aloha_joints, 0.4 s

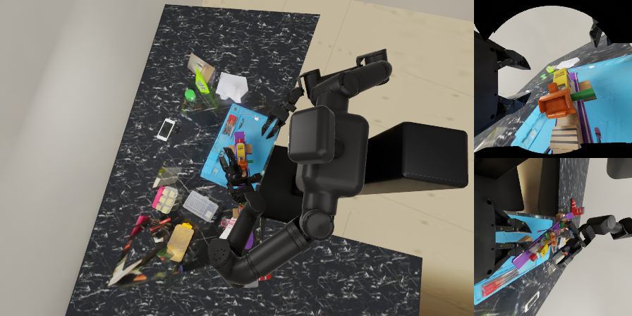R joints 63 -37 -13 -126 0 -22 41, 181 -148 133, 37 82 -43, 93 -31 21, 23. L joints 95 136 35 -130 -58 49 -3, 358 -11 145, 54 -73 -42, 19 59 -79, 65. Camera 245 211 1259, 4 -19 -98, -98 -21 0
[1.666, 2.367, 0.609, -2.267, -1.009, 0.849, -0.057, 0.60, 1.093, -0.644, -0.232, -2.191, -0.006, -0.391, 0.716, 0.21]

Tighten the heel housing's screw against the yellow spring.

[1.666, 2.367, 0.609, -2.267, -1.009, 0.849, -0.057, 0.60, 0.964, -0.656, -0.220, -2.045, 0.203, -0.644, 0.631, 0.22]
